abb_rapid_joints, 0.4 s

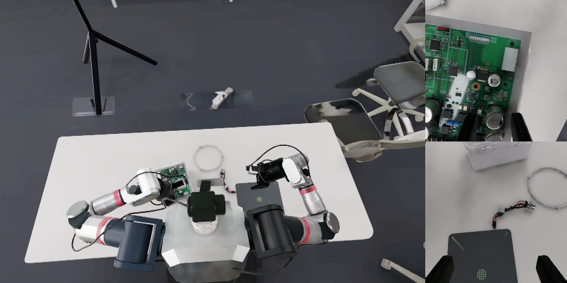R joints -15 -54 -13 -115 90 -90 27, 285 -239 212, 5 62 -78, 100 -8 0, 88. L joints -33 67 -29 -141 -120 -81 -91, 234 171 176, 10 -23 -97, -93 -38 0, 34. Camera -134 -23 1327, 50 -2 -87, -6 -100 -1
T_ROB_R: MoveAbsJ [-15.1,-54.1,-12.7,-115.3,89.7,-89.6,27.1], vmax, fine, tool0;
T_ROB_R: g_MoveTo 87.8;
T_ROB_L: MoveAbsJ [-33.1,66.7,-29.0,-141.0,-120.0,-80.6,-90.7], vmax, fine, tool0;
T_ROB_L: g_MoveTo 34.3;

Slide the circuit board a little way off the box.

T_ROB_R: MoveAbsJ [-16.2,-55.7,-5.9,-115.1,93.8,-79.0,35.1], vmax, fine, tool0;
T_ROB_R: g_MoveTo 80.7;
T_ROB_L: MoveAbsJ [-36.1,71.0,-32.9,-141.2,-118.7,-76.3,-92.0], vmax, fine, tool0;
T_ROB_L: g_MoveTo 7.8;
